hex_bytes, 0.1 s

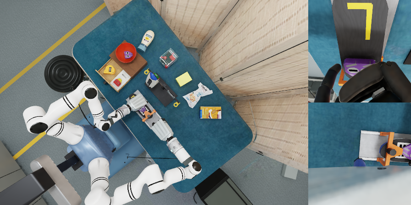R 31 1012 -108, -15 98 -9, -70 -5 71, 21, tips -30 84 133, -35 120 133, -30 80 72, -46 83 66, -64 89 60. L -96 1136 13, 27 86 -43, 78 8 63, 66, tips 35 61 138, 39 141 136, 32 81 71, 49 85 65, 65 90 57. Camera 1235, -1 100 4, 100 1 0

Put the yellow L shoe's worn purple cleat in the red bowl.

800800800800800800FFF80080080080080080080080080080080080080080080080E7F880680A8107F3C0C7FA8607F080479D7F6800800800800800800800800800
